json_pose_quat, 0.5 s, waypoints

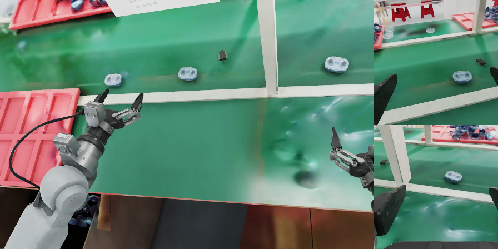R 444 -345 181, 94 17 -30, 18 -98 2, 95. L 536 201 197, 95 -16 -27, -17 -99 1, 100. Camera 145 -196 846, 39 29 -87, 12 -96 -27
{"right": {"position": [0.444, -0.345, 0.181], "rotation": [0.046, -0.804, -0.079, -0.588], "gripper": 0.095}, "left": {"position": [0.536, 0.201, 0.197], "rotation": [0.053, 0.795, -0.066, 0.600], "gripper": 0.100}}

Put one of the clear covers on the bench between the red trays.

{"right": {"position": [0.624, -0.342, 0.089], "rotation": [-0.045, -0.843, 0.066, -0.532], "gripper": 0.077}}
